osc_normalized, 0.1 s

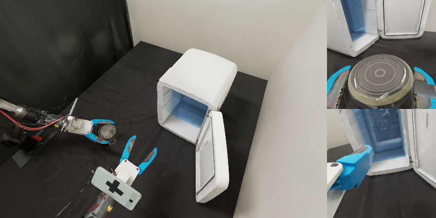R 377 -197 263, 97 24 -10, 21 -94 -27, 78. L 328 8 145, 64 -72 -29, -76 -65 -4, 87. Camera 244 -437 874, 41 41 -82, 70 -71 0

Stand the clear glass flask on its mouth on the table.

[0.000, 0.000, 0.000, 0.000, 0.000, 0.000, -0.15, -0.002, -0.001, -0.025, 0.001, -0.012, 0.001, 0.32]
